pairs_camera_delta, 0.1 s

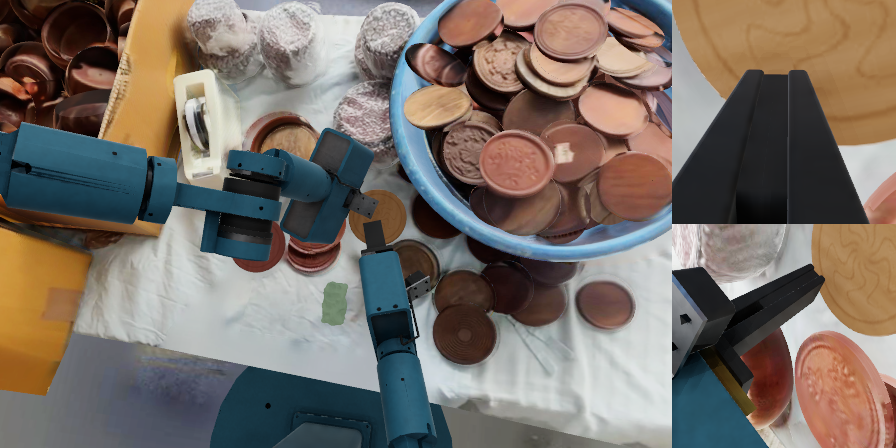R 56 36 681, -7 -68 73, 19 71 68, 72. L 32 -38 772, 37 7 93, -42 90 11, 0. Camera 768, -12 -24 -96

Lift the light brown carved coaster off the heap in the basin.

R: rotation rx=+0.0 ry=+0.0 rz=+0.1 | L: position x=+1 y=+4 z=+6 rotation rx=-0.4 ry=+0.4 rz=+0.3
